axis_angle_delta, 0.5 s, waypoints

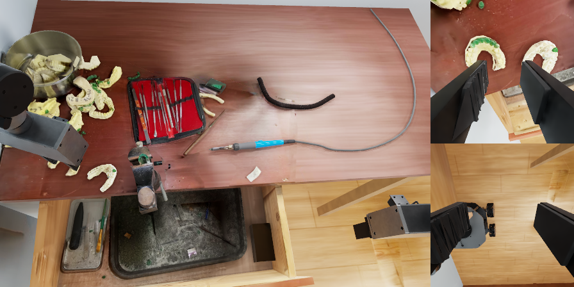R 347 -457 56, 1 0 -100, -3 -100 0, 72. L 528 177 73, 4 -2 -100, -35 -94 0, 36. Camera 298 -62 623, 41 -11 -90, -8 -99 9

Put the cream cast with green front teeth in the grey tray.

left position: 0.0 0.8 -3.2; rotation: 0.84 -0.06 0.54 0.6; gripper: 3.6
